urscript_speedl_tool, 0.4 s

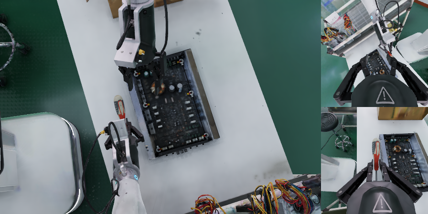R -117 1238 160, -11 73 67, 98 -4 21, 21. L -43 1012 219, 3 72 -69, -95 23 20, 69. Camera 1354, 0 99 17, 100 0 0

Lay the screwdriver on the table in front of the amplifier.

speedl(in_tool([-0.089, -0.033, 0.153, 0.16, -0.26, -0.03]), a=5) # right
rq_move(255) # right
speedl(in_tool([0.001, -0.001, -0.001, 0.00, 0.00, 0.00]), a=5) # left
rq_move(77) # left
